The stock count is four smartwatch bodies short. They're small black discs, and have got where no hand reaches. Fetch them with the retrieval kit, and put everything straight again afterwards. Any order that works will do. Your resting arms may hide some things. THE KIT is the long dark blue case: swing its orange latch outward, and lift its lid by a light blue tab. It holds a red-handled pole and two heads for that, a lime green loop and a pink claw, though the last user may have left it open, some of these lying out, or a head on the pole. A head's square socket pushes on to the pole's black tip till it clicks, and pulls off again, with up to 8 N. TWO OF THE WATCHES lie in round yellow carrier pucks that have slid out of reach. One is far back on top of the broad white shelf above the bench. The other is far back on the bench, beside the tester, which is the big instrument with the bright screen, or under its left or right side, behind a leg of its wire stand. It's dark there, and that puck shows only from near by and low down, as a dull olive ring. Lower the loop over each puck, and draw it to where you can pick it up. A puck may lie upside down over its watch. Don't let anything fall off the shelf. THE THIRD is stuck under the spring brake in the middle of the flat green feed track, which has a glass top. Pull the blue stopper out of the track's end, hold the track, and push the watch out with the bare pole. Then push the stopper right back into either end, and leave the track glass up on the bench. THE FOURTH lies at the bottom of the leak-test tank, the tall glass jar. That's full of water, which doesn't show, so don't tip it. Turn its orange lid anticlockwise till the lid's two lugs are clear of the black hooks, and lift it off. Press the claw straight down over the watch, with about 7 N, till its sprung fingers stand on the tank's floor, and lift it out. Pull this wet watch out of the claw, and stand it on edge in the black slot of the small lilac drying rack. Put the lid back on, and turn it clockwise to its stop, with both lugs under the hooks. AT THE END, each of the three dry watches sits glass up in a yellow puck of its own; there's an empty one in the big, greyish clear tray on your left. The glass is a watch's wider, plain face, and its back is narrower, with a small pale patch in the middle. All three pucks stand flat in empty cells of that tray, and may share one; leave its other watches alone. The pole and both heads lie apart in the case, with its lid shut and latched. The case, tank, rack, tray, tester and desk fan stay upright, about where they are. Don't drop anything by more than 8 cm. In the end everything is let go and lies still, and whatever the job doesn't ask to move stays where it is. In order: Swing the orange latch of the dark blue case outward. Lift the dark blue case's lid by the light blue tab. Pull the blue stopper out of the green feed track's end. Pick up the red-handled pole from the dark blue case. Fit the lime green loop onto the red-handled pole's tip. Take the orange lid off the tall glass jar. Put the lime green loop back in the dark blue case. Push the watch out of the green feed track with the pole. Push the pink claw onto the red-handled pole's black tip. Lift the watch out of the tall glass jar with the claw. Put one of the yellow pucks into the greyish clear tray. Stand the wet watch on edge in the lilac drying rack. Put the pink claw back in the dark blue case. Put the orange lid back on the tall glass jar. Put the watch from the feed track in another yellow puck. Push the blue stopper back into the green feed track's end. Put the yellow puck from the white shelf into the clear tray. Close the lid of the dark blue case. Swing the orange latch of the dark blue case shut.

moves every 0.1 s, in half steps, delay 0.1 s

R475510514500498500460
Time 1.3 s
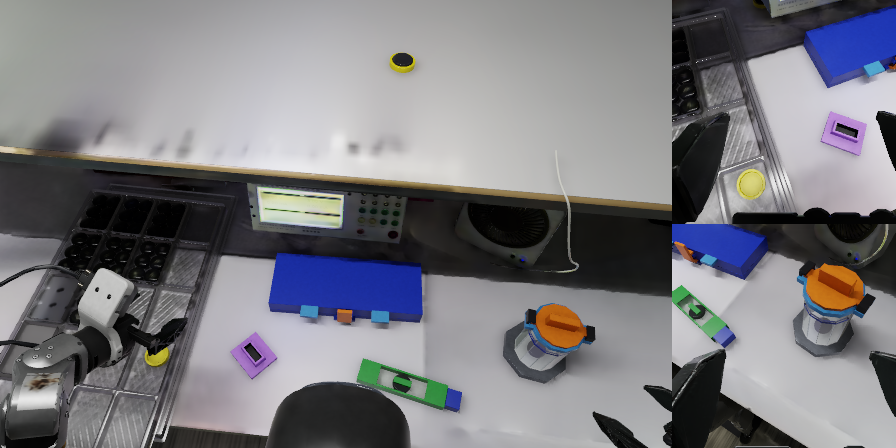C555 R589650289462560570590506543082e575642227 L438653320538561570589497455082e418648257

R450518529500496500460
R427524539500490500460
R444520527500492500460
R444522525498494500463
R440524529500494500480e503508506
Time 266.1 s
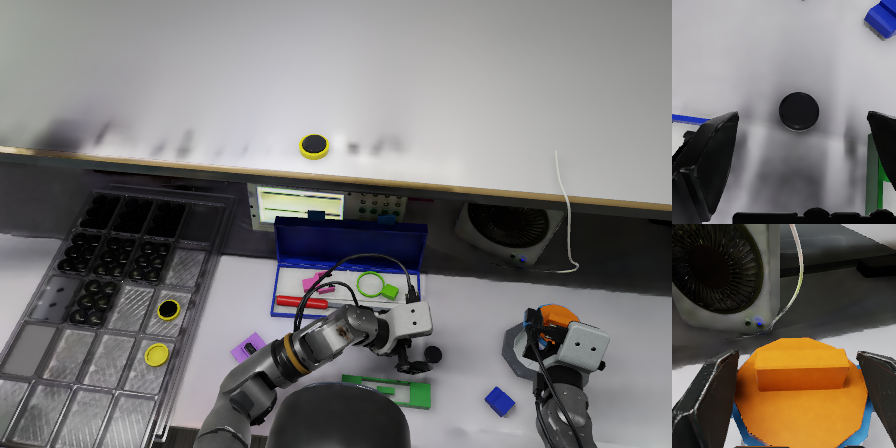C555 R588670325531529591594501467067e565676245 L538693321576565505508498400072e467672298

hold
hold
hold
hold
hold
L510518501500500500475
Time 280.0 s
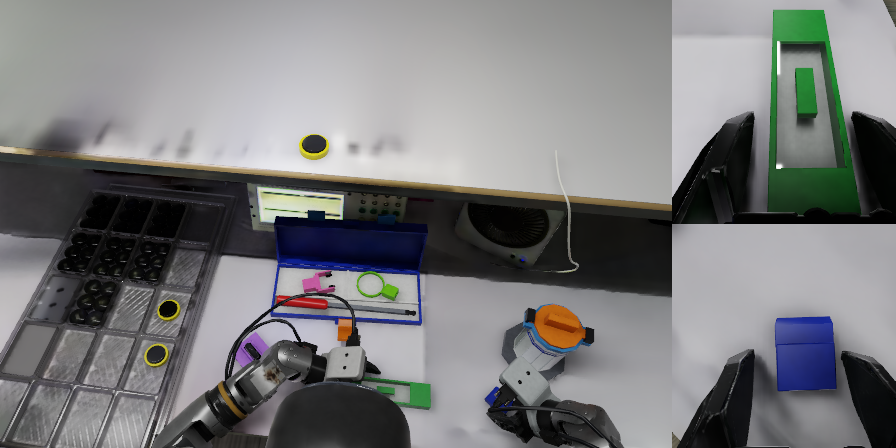C555 R568701302466587535576503565049e580648241 L516702305584552489488498401054e444680281

R500502500500500500460 L502502496500500500460
R500502502500500500460 L502502498500500500460
R500502502500500500465 L500500498500500500461
R500500500500500500471 L500500498500500500463
R500500498500500500471 L500500498500500500463
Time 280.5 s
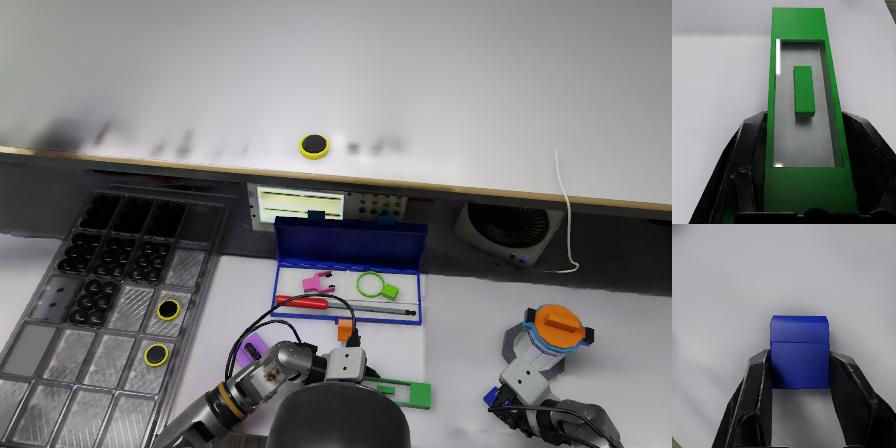C555 R568701302466587536576503565030e580648241 L517702305584552489488498401038e444680281

R500500498500500500471 L500500498500500500463
hold
hold
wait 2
R500488500
R500474500
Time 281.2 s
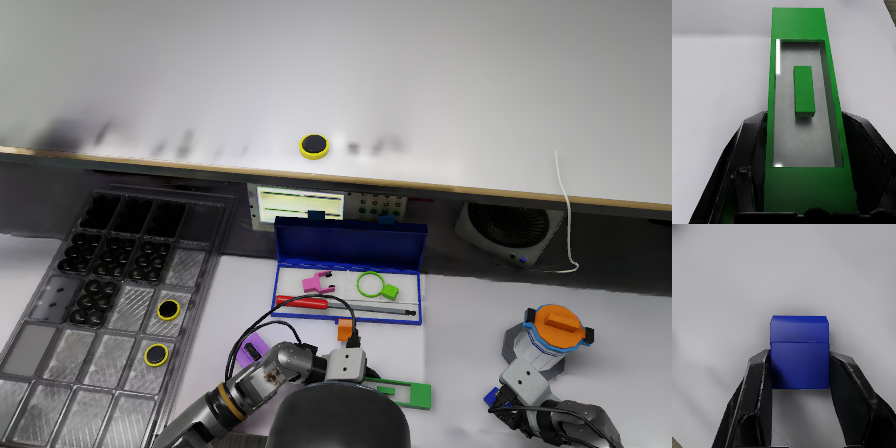C555 R568701302467587536576503565030e580647241 L517702305584552489488498401038e444680281

R498462502
R497456506
R485466507502482502490
R473476508502468502490
R459486508502450500490
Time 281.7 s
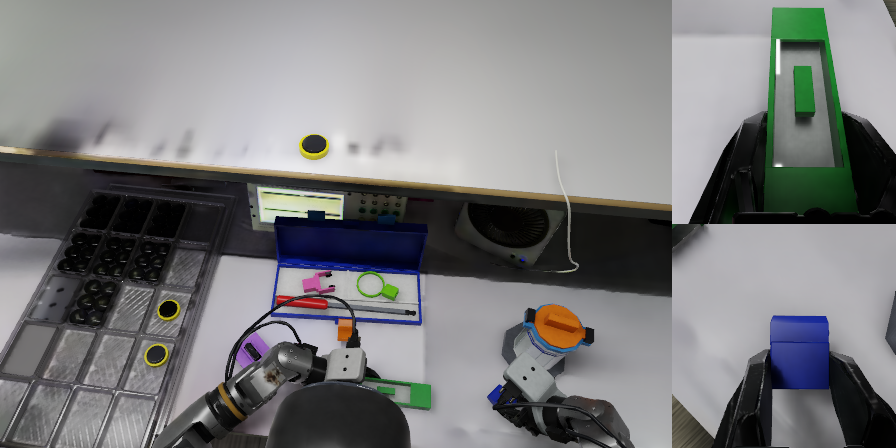C555 R566694302464587533571503571030e580645242 L517702305584552489488498401038e444680281

R456498502500444500490
R454504500500440498490
R456506498500440500490
R455510494498440498490
R457512492496442498490
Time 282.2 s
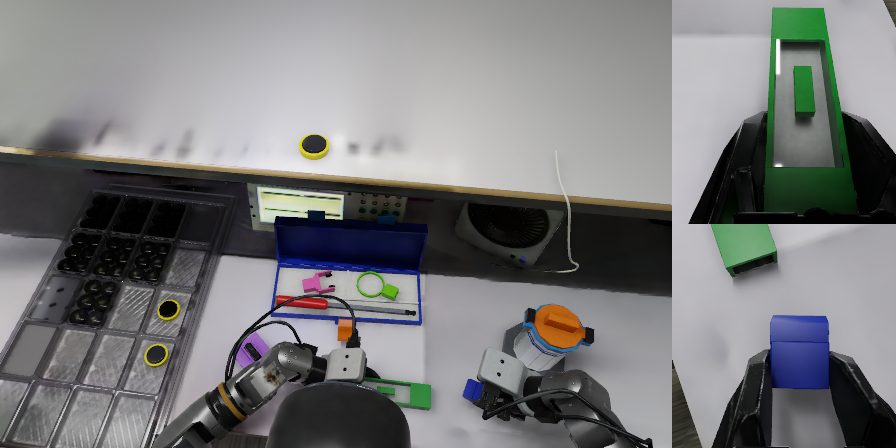C555 R555693304453587516534500594030e581645249 L517702305584552489488498401038e444680281

R461522491494454499490
R467528493496464498490
R474536496498480498490
R476540498498490498490
R486528501
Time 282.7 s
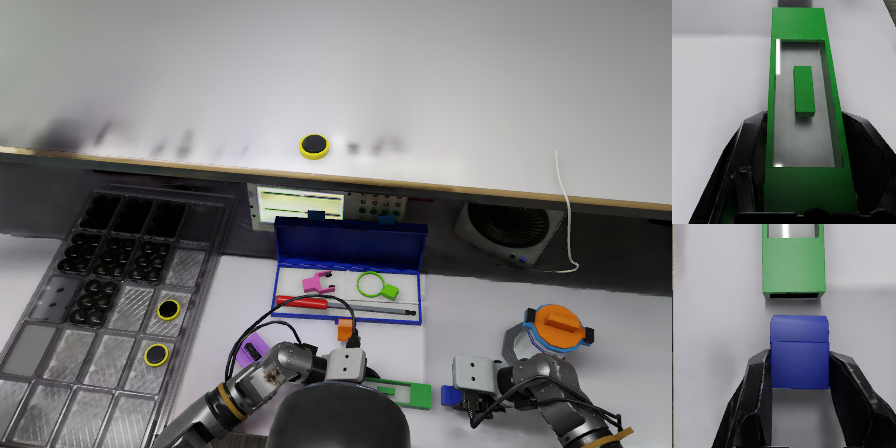C555 R547699303451587502510503599030e580650255 L517702305584552489488498401038e444680281

R496512504
R502502504
R498498504
R499496506
R498498504
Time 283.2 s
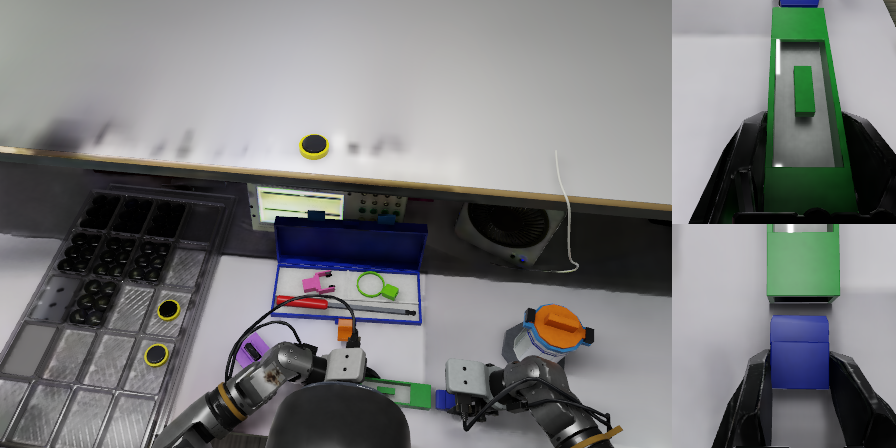C555 R546701303451587502509503599030e580652256 L517702305584552489488498401038e444680281

hold
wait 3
R496500500
R490500503
R488502501
R488502501
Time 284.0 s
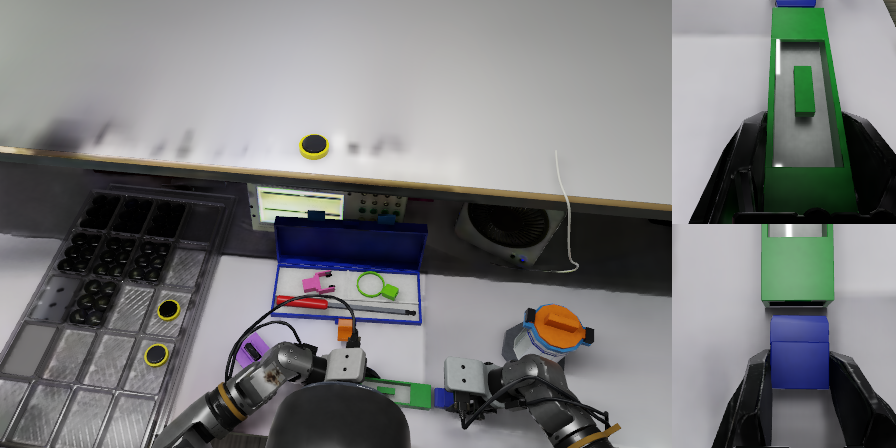C555 R545701304451587502510503599030e580653257 L517702305584552489488498401038e444680281

R490502499
R488500501
R486502499
R488502499
R484502499
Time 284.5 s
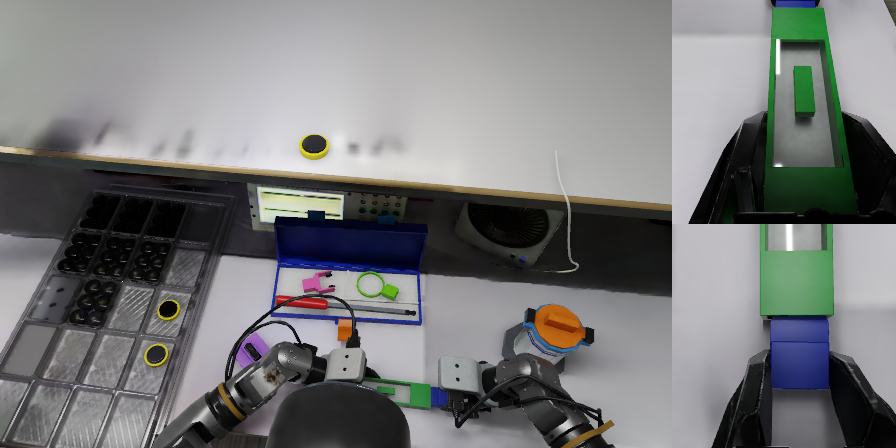C555 R544701304452588502510503599030e580653258 L517702305584552489488498401038e444680281

R484502499
R484502499
R500500500500500500490
R500500500
hold
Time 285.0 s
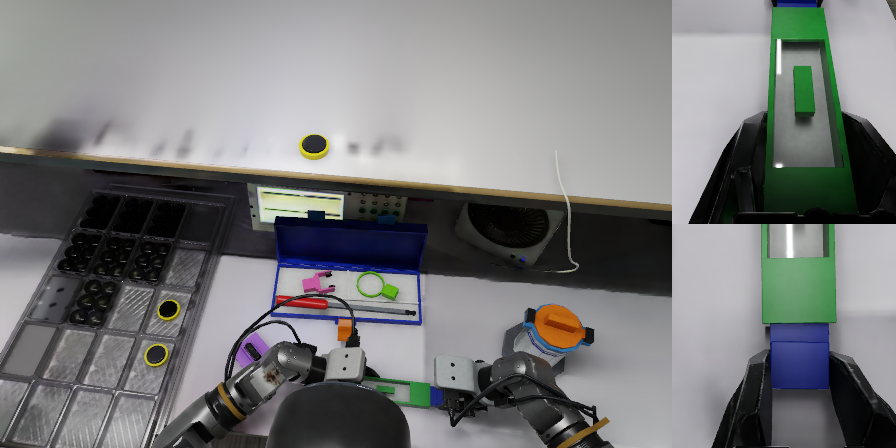C555 R543701305453588502510503599030e579654259 L516702305584552489489498401038e444680281

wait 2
R486498499500498502490
R472498500500496504490
R462496499501492506490
R462496499501492508490
R468496497501492506490
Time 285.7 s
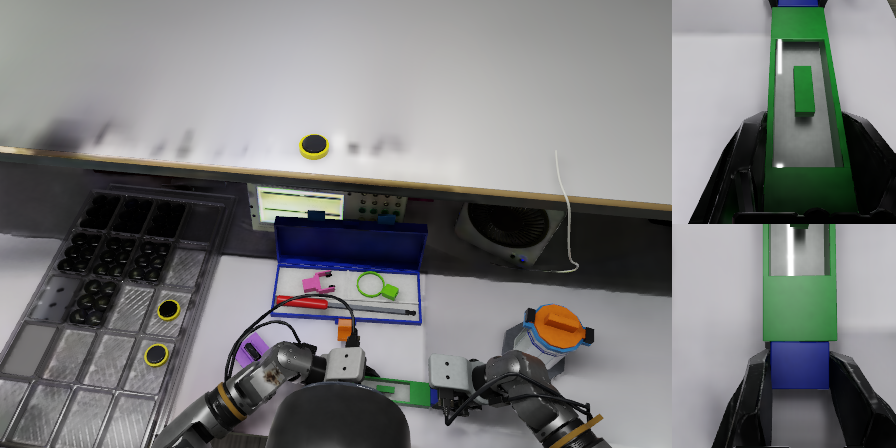C555 R541701305453588501509504600030e579654259 L516702305584553490489498401038e444680281

R468496497501498508490
R470496497503504508490
R478496498503502508490
R484498497501500508490 L502502498
R488498497501496506490 L502502498
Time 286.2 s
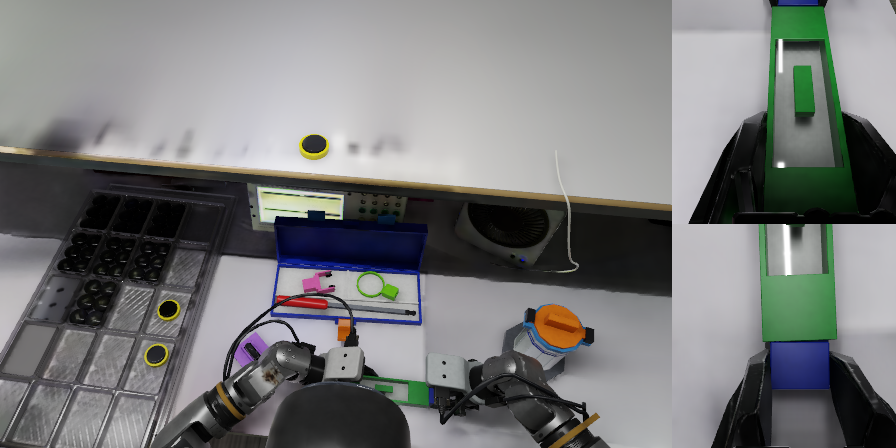C555 R540701305454588503512504599030e579655260 L516702306584553490489499401038e444680281

R492500497 L502502498
R496500498500496502490 L502502498
R498500498 L502502498
L502502498
L502502498
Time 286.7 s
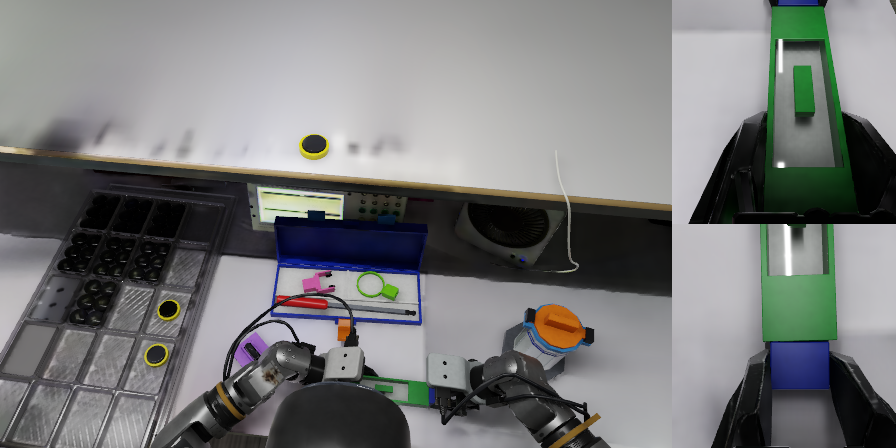C555 R540701305453588502511503599030e579655260 L516702306584553490489499401038e444680281

L502502498
L502502498
L502502498
L502502498
L502502498
L502502498
R498500498500498500527 L502502498498500500519
R498500498500498500527 L502502498498500500519
R500500500500500500522 L502502498500500500516
R502498502502502498505
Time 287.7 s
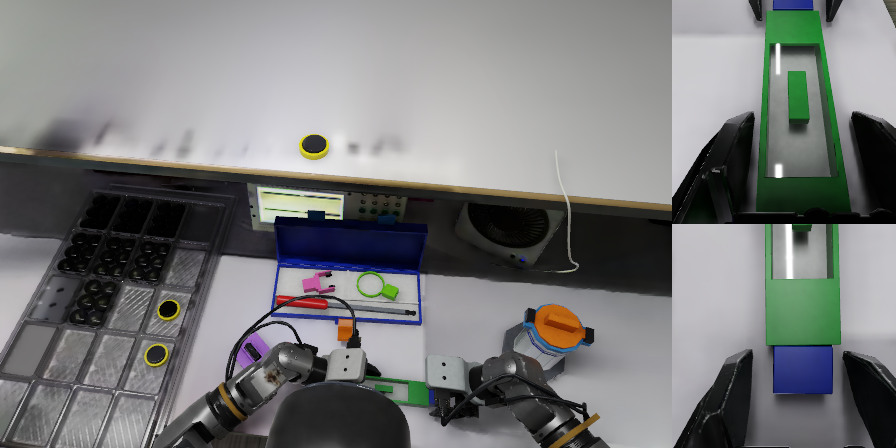C555 R539701305452588502510503599055e579655260 L517702305584552489488498401055e444680281

R502498504
R504500502
R506500501
R504500502
R504500502
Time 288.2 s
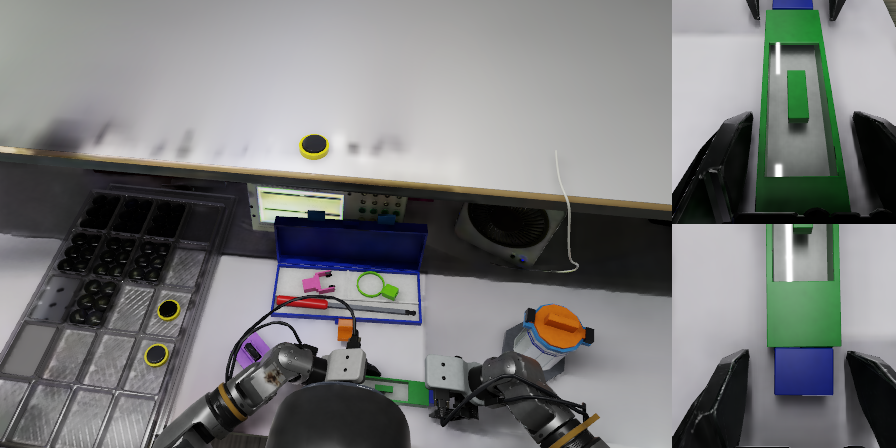C555 R539701305452588502510503599055e579654260 L517702305584552489488498401055e444680281

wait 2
R502480500 L500478500
R500458500 L500460500
R496442498 L500446500
R492436499 L502440498
R492458499 L491420509496496500516
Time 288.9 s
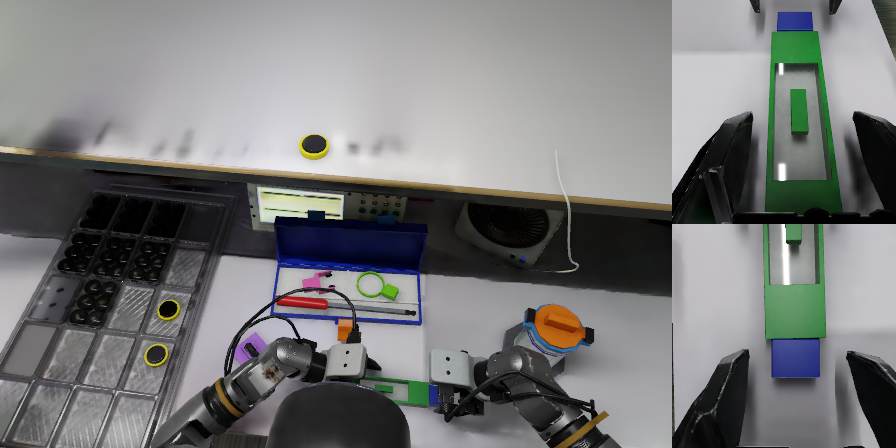C555 R540693305454589503511502599055e580651260 L517695305584553490489500401055e444677284

R494480499 L480398520494492503516
R494494499 L468382529492488505509
R496496500 L464380529490486505500
R496498500 L462382529488484505500
L463380531490484503500
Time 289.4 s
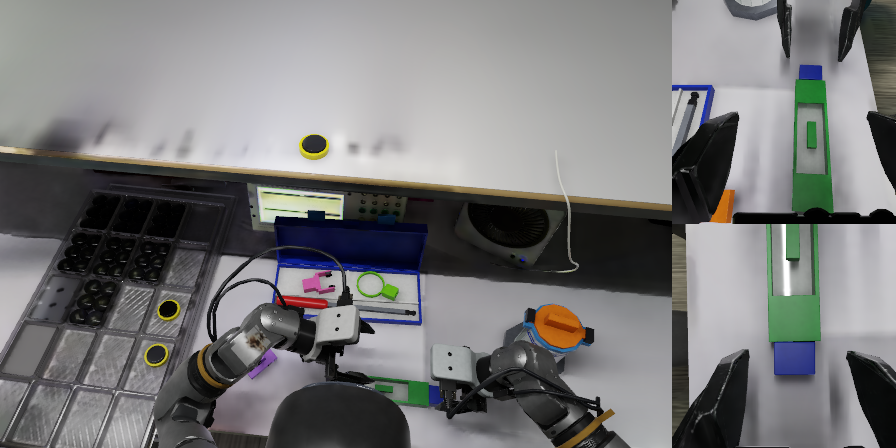C555 R540691305453588503511502599055e580649260 L511669312583555496496499400071e444666295

L463382531490482503500
L463382533492480503500
L463380535494480501500
L465380535496482498500
L467382537500482498500
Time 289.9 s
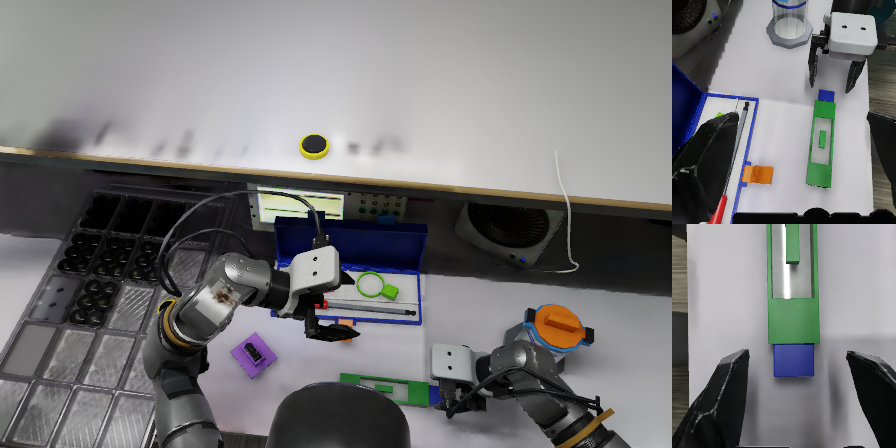C555 R539690305453588503510502599055e580649260 L504641319582556508509501400071e444644302

L469384537502480498500
L470384541508478495500
L468386549509476493500
L467386555513472493500
L465384561517468492500
